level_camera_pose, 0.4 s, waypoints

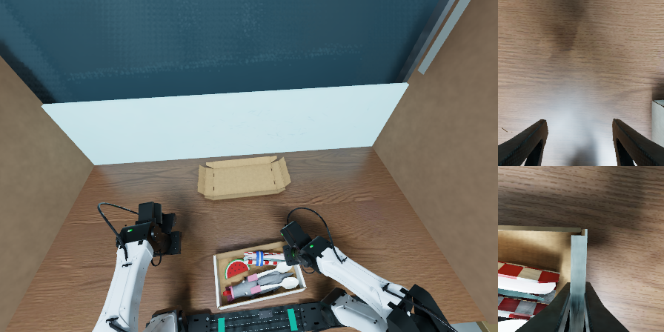R 153 820 256, -5 95 31, 98 -1 18, 8. L -285 725 251, -1 97 24, 99 -1 10, 52. Camera 872, -2 76 65, 100 2 0
R538705314495595531598499518008 L429681313499597524599499510052

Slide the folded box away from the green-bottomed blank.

R541697317497594535598496518000
